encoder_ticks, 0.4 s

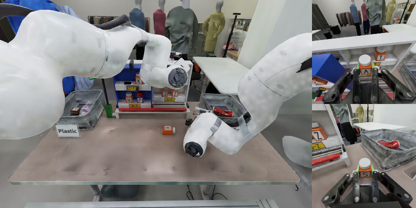R joints 13 14 18 -142 -116 119 157, 557 -265 33, 86 -38 -34, -40 -92 0, 39. L joints -54 27 15 -89 82 146 -102, 692 -71 263, 94 1 -35, 1 -100 -1, 39. Camera -58 15 561, 83 -3 -55, -2 -100 2
2192,2207,2252,434,726,3404,3832,39,1439,2356,2222,1041,2983,3709,884,39

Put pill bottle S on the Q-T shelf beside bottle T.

2135,2144,2305,433,751,3447,3778,0,1378,2259,2220,914,3030,3651,825,0
